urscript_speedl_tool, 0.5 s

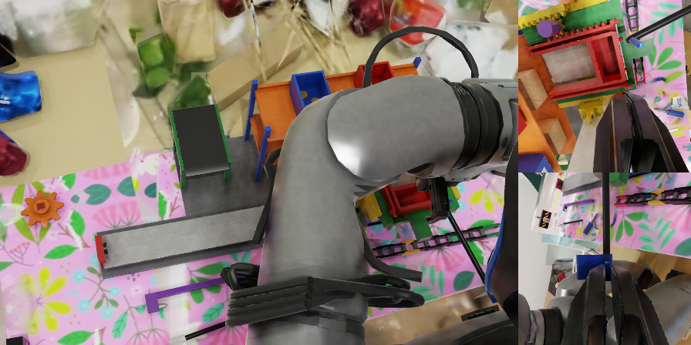R 340 613 177, -87 45 19, 48 78 40, 4. L 235 563 277, 6 100 8, 1 7 -100, 0. Camera 715, 9 89 45, 100 -10 0

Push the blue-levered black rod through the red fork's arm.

speedl(in_tool([-0.007, 0.000, 0.003, 0.02, 0.03, 0.18]), a=5) # right
rq_move(255) # right
speedl(in_tool([0.005, -0.035, 0.032, 0.10, -0.06, 0.01]), a=5) # left
rq_move(255) # left
